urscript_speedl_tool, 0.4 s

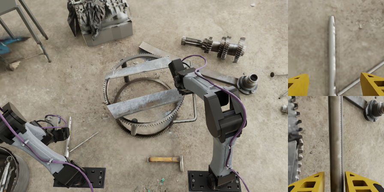R 224 879 451, 45 84 29, 88 -47 -2, 19. L -472 1059 289, -2 88 47, 100 -2 8, 58. Camera 1205, -2 90 43, 100 2 0

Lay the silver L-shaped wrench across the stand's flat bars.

speedl(in_tool([0.087, -0.063, -0.080, -0.03, 0.17, -0.21]), a=5) # right
rq_move(255) # right
speedl(in_tool([-0.018, -0.003, 0.020, 0.00, 0.02, -0.02]), a=5) # left
rq_move(98) # left
